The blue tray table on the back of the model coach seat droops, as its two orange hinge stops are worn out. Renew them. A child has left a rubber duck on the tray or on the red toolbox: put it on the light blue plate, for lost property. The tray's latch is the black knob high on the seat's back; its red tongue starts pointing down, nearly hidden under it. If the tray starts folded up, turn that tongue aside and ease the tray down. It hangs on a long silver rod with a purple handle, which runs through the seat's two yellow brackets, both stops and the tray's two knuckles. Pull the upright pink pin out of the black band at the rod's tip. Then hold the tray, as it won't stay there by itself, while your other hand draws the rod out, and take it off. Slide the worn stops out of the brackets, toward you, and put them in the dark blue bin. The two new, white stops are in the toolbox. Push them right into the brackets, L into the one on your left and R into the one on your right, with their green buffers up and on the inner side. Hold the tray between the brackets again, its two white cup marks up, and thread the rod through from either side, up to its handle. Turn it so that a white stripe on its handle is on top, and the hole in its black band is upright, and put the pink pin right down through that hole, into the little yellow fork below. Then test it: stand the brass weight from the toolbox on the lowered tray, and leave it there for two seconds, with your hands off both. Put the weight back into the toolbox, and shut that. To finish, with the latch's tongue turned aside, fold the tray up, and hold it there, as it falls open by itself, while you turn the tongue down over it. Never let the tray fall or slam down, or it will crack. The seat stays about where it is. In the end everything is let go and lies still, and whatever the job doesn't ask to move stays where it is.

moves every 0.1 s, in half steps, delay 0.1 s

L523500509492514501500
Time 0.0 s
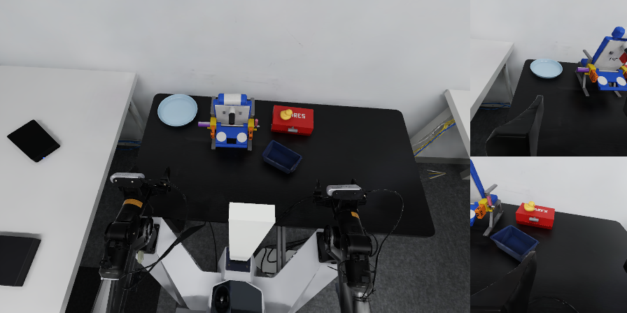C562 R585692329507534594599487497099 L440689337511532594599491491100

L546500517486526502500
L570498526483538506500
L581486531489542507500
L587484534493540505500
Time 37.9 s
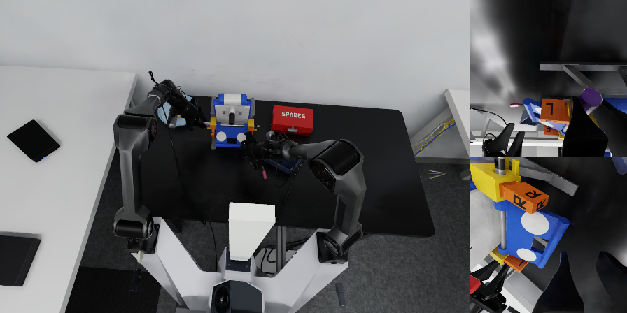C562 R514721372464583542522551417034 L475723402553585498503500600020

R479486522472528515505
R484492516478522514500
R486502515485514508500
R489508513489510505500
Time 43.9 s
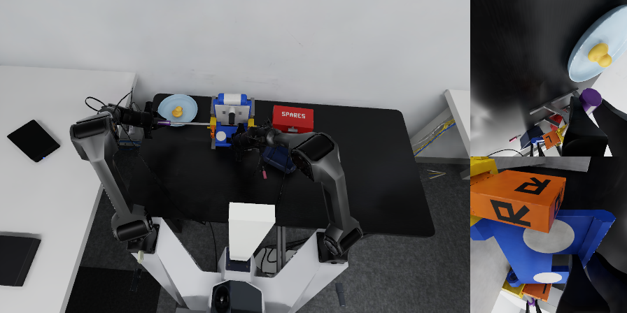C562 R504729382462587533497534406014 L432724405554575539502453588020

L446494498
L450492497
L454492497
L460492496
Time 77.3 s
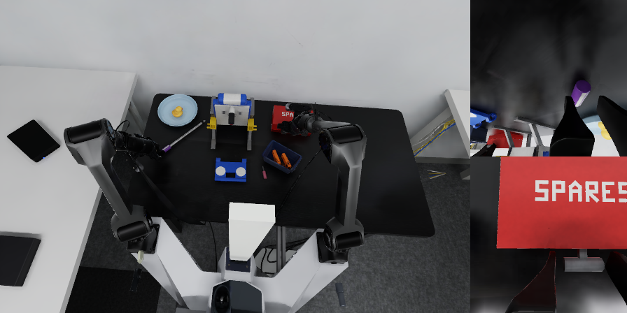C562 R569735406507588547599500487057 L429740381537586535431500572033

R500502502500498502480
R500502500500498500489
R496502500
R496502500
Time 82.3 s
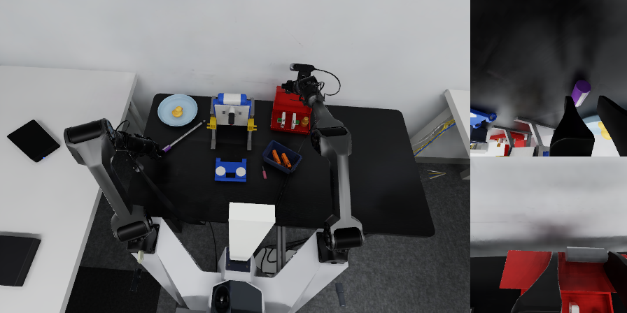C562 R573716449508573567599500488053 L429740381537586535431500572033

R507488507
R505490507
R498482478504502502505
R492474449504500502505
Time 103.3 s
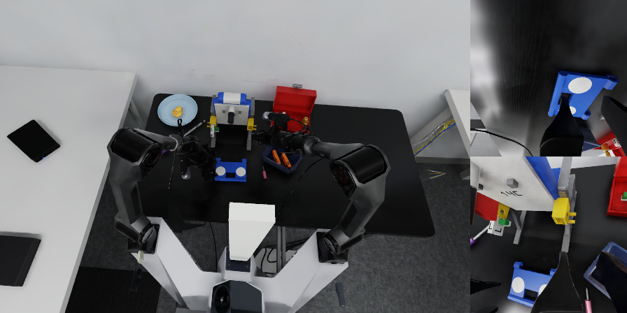C562 R532709382469572562595530511036 L488733356534594509491493599044

R540514518513516495500 L534500480498512504500
R549526528513516491500 L540510482498510504500
R554534538513516487500 L540524484497510506500
R565542547516520484500 L546532483499512506500
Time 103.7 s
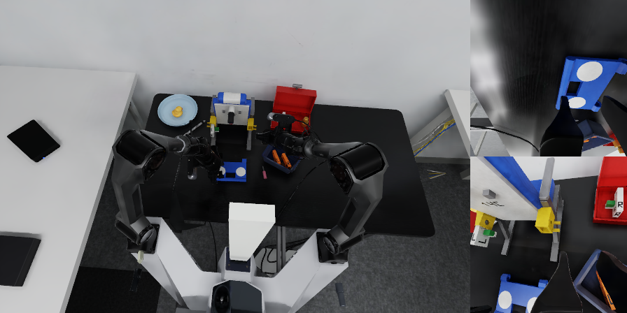C562 R538711386476569568596527507036 L495732353533594507497493600044

R549530533511516489500 L532526487500508504500
R544530537511516487505 L515518496
R545534545512516485505 L504510500
R552542558514518481500 L502508504
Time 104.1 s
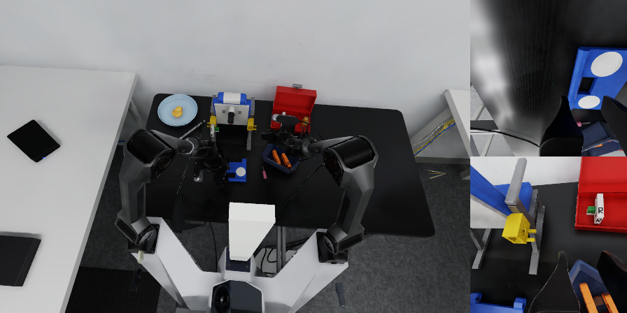C562 R546718391487567573598519501039 L499735351531595504502495600044

R540526543511516487500 L502508504
R537526544511516487500 L502506504
R539530549512516485500 L502506502
R542534553512516485500
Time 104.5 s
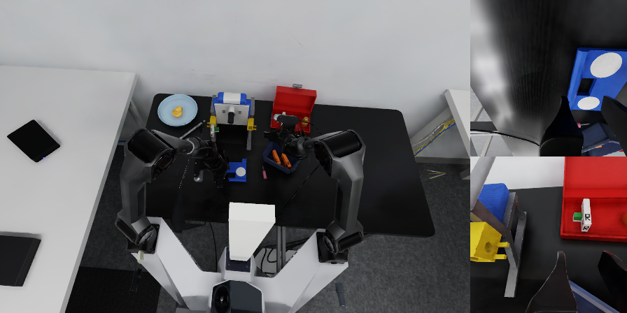C562 R551725398497565576599510495040 L499736351531595505502495600044

R537528544511514487500
R530522537509510491500
R522516535509508493500
R519514530507508495500
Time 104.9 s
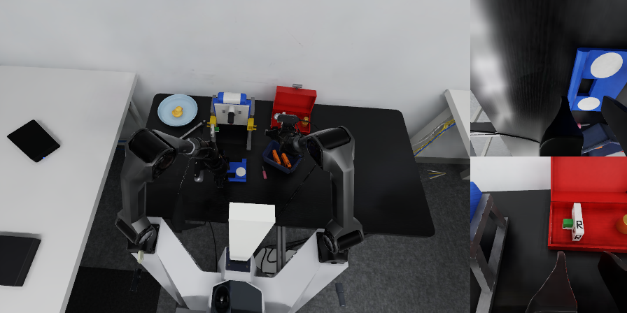C562 R556731405505562578599504490040 L499736351531595505502494600044

R517510526507508495500
R516508522506506497500
R516506520506506497500
R514504518506506497500
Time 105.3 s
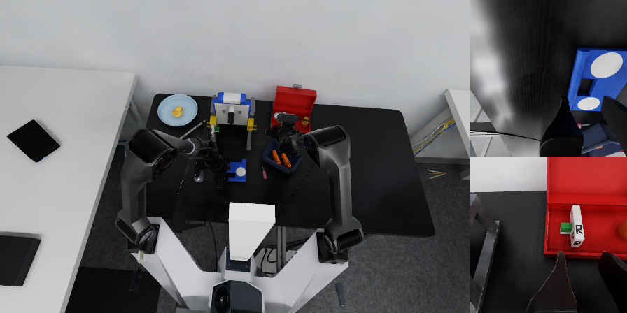C562 R557734409508561579599502489040 L499736351531595505502494600044

R512502517506506497500
R512504517504506496500
R513502513504506498500
R511498507504504498500
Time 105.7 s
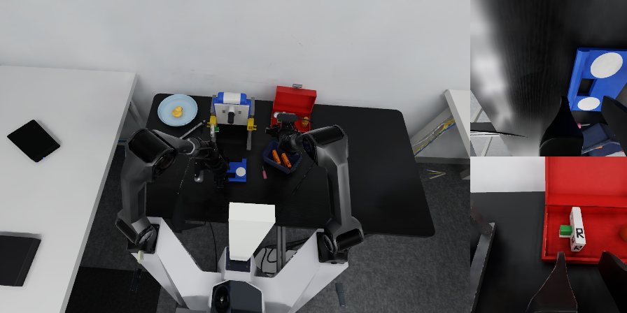C562 R558736411509560579599501488040 L499736351531595505502494600044

R510496503
R508496503
R506496503
R506496503
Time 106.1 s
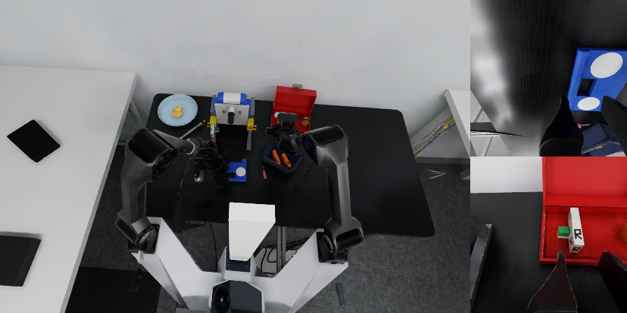C562 R559736411510560579599501487040 L499736351531595505502494600044

R506496503
R504496500
hold
hold
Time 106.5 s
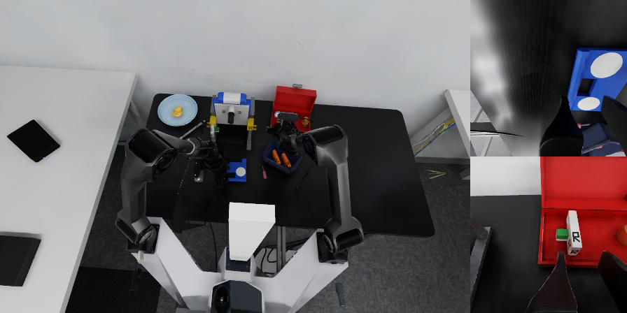C562 R559735412511559580599500487040 L499736351531595505502494600044

hold
hold
R502514514498502502488 L504520498500502500486
R507526529498504502488 L508540499500504500486
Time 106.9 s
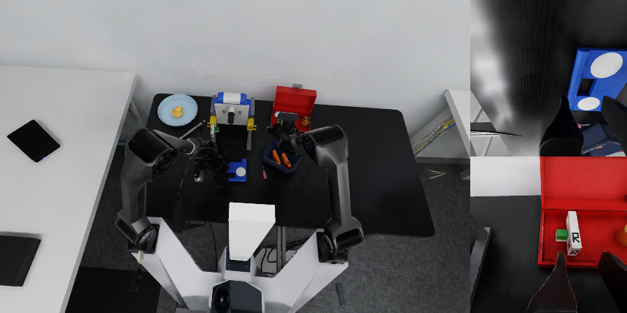C562 R559735412511559580599500487038 L499736351531595505502494600041

R506530537498502502492 L510546499500504500489
R504526535 L512542501
R501522530 L514534504
R499520528 L514530504
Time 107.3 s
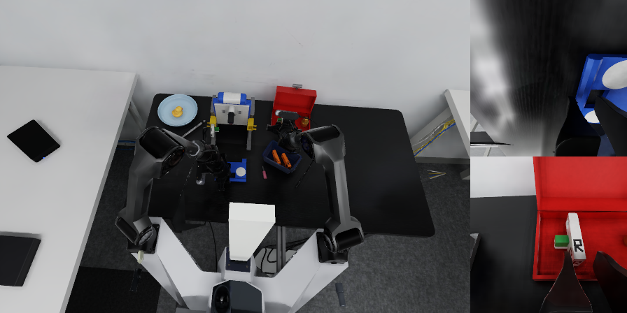C562 R561740417512559580599501485028 L500744351531595504504495600027

R498514518 L508518503
R497508510 L504508502
R496504504
R496502504
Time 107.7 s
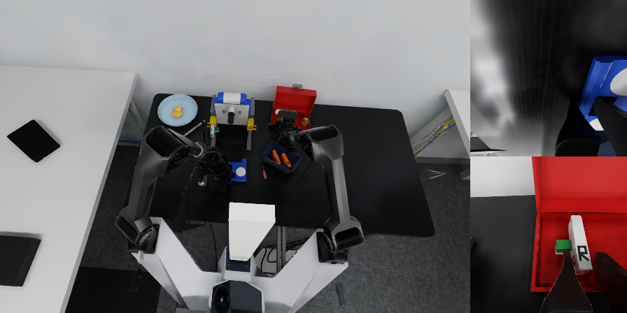C562 R561742420512559580599501485028 L502747351531595504504495600027

R496502502498500500480 L502500500500500498479
R496502502498500500480 L500500500500500498479
R496502502498500500491 L500500500500500500492
R496502502 L498500500500500500493
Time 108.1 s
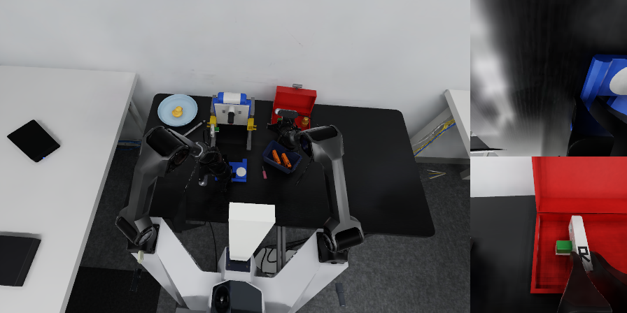C562 R561742420512559580599501485012 L502747351532595504504494600014

R496502500 L496500500500498500493
R496502500 L498500500500500500493
R493482491500498500504 L496486498
R492460485 L496474498498498502490
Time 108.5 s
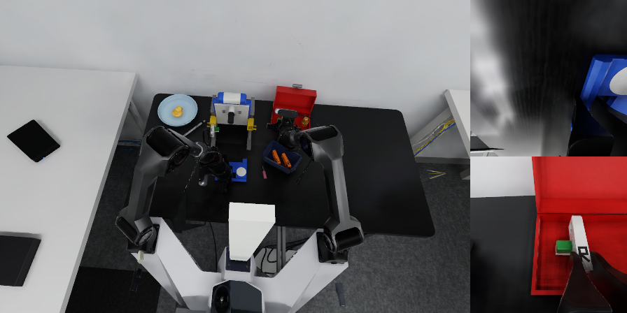C562 R561742420512559580599500485012 L502747351532595504504494600014

R493438475 L496454498
R493420471 L498436500
R496438479 L500448500
R499464490 L502468500
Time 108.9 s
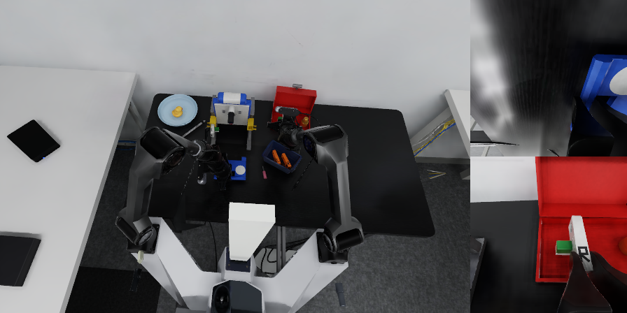C562 R560734417512560579599501485012 L501742351530595504503495600014

R500484496 L504482500
R500490496 L506486503
R500490496 L506484503
R500488498 L506484503
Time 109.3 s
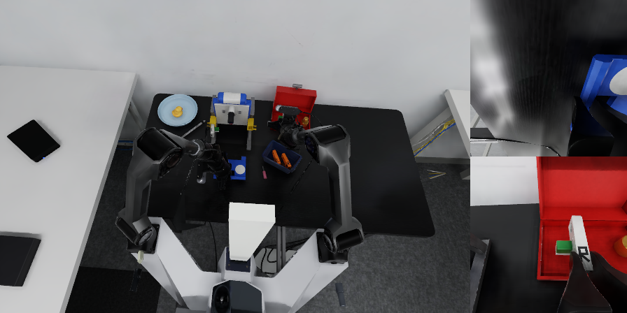C562 R560732416512560579599500485012 L501740351530595504503495600014

R500490500 L506488503
R500492500 L504492502
R500496500
hold
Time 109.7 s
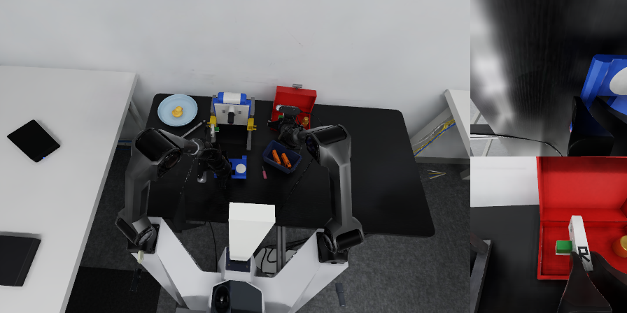C562 R560731416511560579599501485012 L502739351531595504503495600014

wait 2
R482486482 L485490492495494489490
R462472464 L472478483490486479490
R465476468502498500500 L472484483492488481490
R462480462 L472486481490486483490
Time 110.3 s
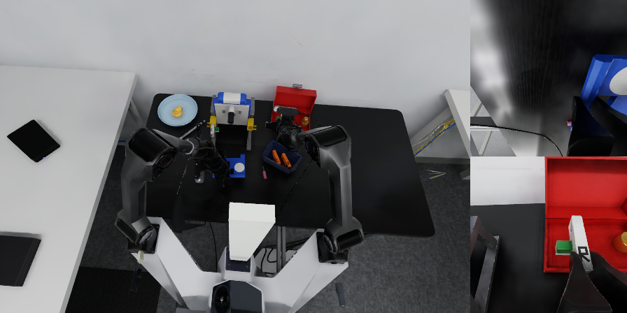C562 R556729412511560579599501486012 L500736351537593504499497600014

R457484455502496498500 L474486481490486483490
R453482449 L470482477488486481490
R444484446500498500500 L468482476488486479490
R442488443500498500500 L468480476488484479490
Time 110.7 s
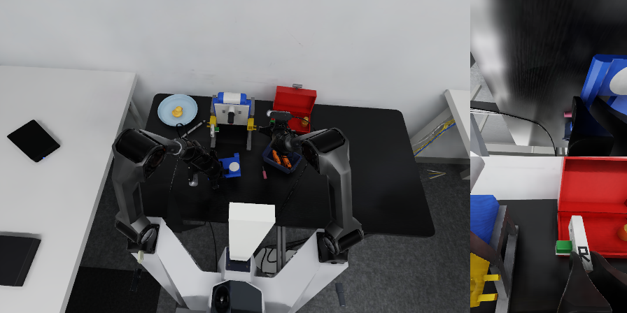C562 R548726405509559580599501488012 L495733348546589503491502600014

R446492444 L470482477488484479490
R446494442500498500500 L470480477488484479490
R444494442500496500500 L472480477488486479490
R446492444 L472480477488486479490
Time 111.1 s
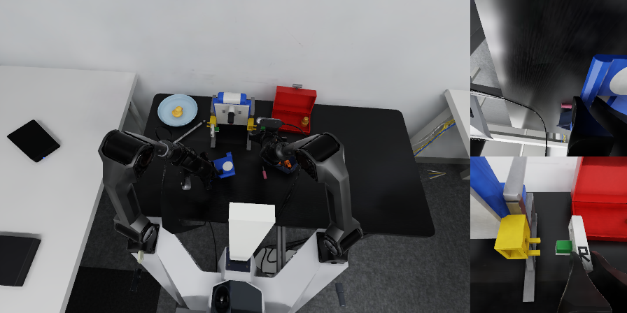C562 R538724395507559580600501490012 L490729346555583503482508598014

R448494446 L474480477488486479490
R455496453500498498500 L476482477490488481490
R464498460 L482484480492488483490
R471500467 L486486480492490485490
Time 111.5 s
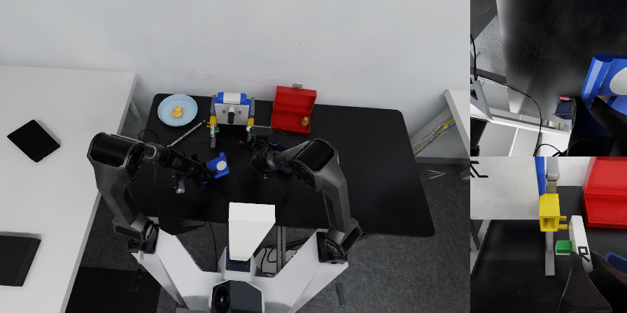C562 R529723386506559580600501492012 L486725344563577504475515596014

R473500473 L490488483493492487490
R486500484 L494494485495496491490
R489500495500500498500 L492492485493496489490
R488500503 L490492485493494487490
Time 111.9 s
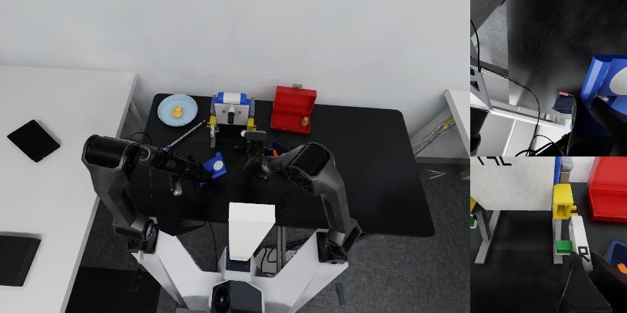C562 R525723382505560580600500493012 L484723343567574505472519594014

R485498506502498500500 L488490483493492487490
R483500508 L490490481493494487490
R483502506 L490490483493494487490
R481504506 L492488483493494487490
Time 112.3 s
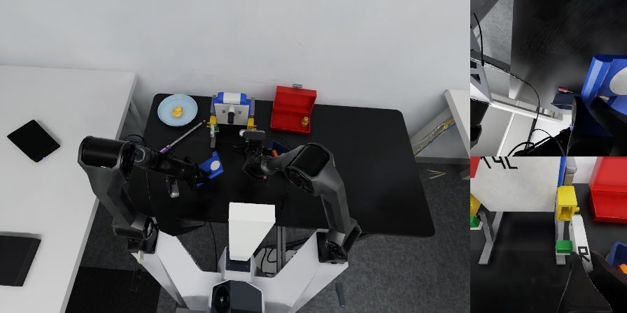C562 R523722382505559581600501493012 L482722342571571506470522593014

R485506504 L494490483493494489490
R491508505 L498494484495498493490
R498508504 L500498486496500496490
R500508504 L502500486
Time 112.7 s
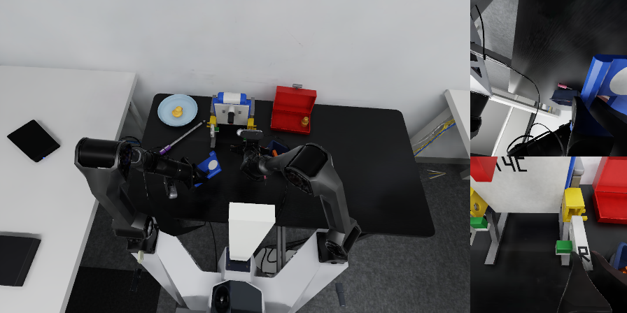C562 R521721382504559581600501494012 L481720341573568507468525591014

R500508504 L502500486
R500508504 L504500486
R500506502 L504500486
R500504502 L503500490
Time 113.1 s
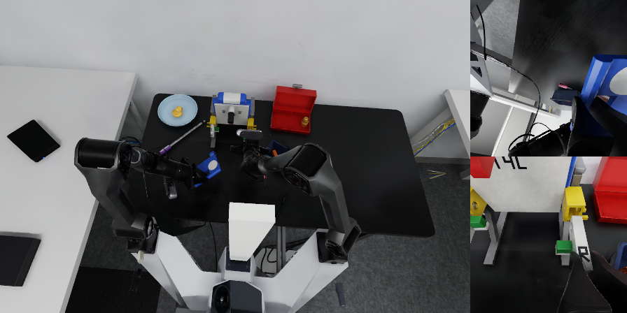C562 R521722383505559581600501494012 L481720341573568507468525591014

L501500494
hold
hold
hold
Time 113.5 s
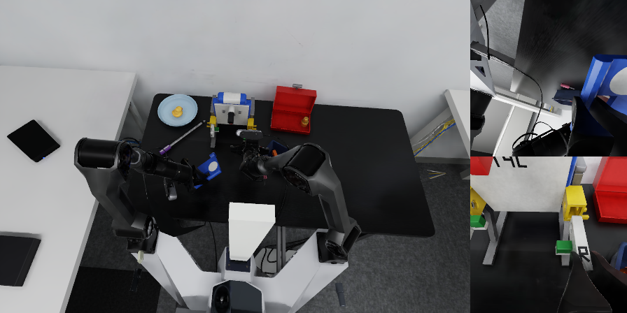C562 R521723383505559581600501494012 L481720340574567506469526591014

hold
R501498506
R503498512
R504498515
R505500513
R503502508
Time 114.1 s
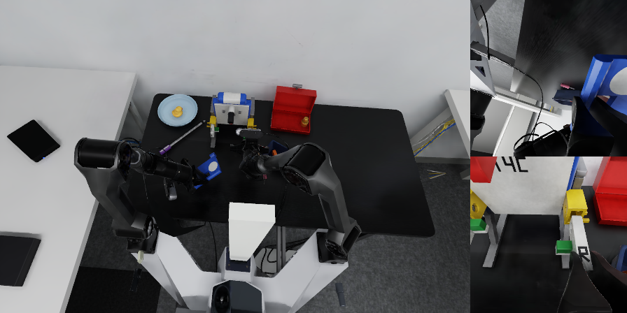C562 R521722384505558581600500494012 L481720339574567506469526591014

R500502504
hold
hold
hold
hold
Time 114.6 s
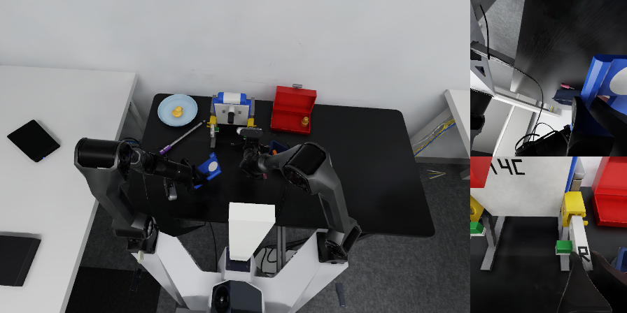C562 R521722385505558581600500493012 L481720340574567506469526591014

hold
hold
hold
hold
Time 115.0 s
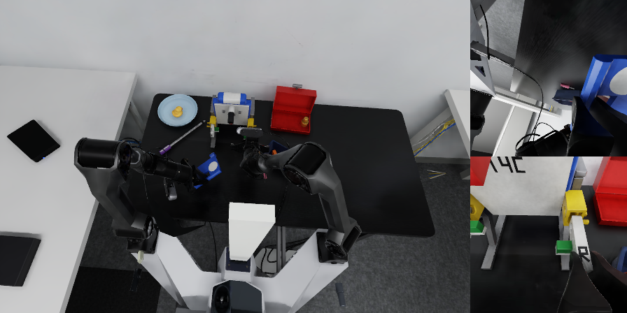C562 R521722385505559581600501494012 L481720340574567506469526591014

hold
R501500506
R501500512
R500500514
R500500514
R502500514
R503500512500500498500
